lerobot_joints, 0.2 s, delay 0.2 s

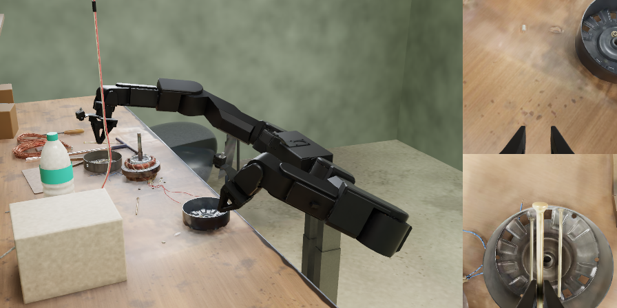R joints -117 43 117 -44 -112 23 84, 699 -420 117, 25 9 -96, 36 -93 0, 5. L joints 120 -80 -92 109 112 -17 -75, 473 306 142, 41 -49 -77, -77 -64 -1, 18. Torso joints 80. Base. Camera 887 1508 750, -32 -88 -34, -94 34 0
{"right_j1.pos": -117.1, "right_j2.pos": 43.1, "right_j3.pos": 116.8, "right_j4.pos": -44.3, "right_j5.pos": -112.3, "right_j6.pos": 22.5, "right_j7.pos": 84.1, "right_grip.pos": 5, "left_j1.pos": 119.8, "left_j2.pos": -79.6, "left_j3.pos": -92.1, "left_j4.pos": 108.9, "left_j5.pos": 111.9, "left_j6.pos": -16.8, "left_j7.pos": -75.0, "left_grip.pos": 18, "t1.pos": 80.0, "forward.pos": 0.0, "left.pos": 0.0, "turn_left.pos": 0.0}

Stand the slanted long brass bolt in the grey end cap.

{"right_j1.pos": -116.5, "right_j2.pos": 43.7, "right_j3.pos": 116.9, "right_j4.pos": -44.2, "right_j5.pos": -112.3, "right_j6.pos": 22.6, "right_j7.pos": 83.3, "right_grip.pos": 0, "left_j1.pos": 119.8, "left_j2.pos": -79.6, "left_j3.pos": -92.1, "left_j4.pos": 108.9, "left_j5.pos": 111.9, "left_j6.pos": -16.8, "left_j7.pos": -75.0, "left_grip.pos": 18, "t1.pos": 80.0, "forward.pos": 0.0, "left.pos": 0.0, "turn_left.pos": 0.0}
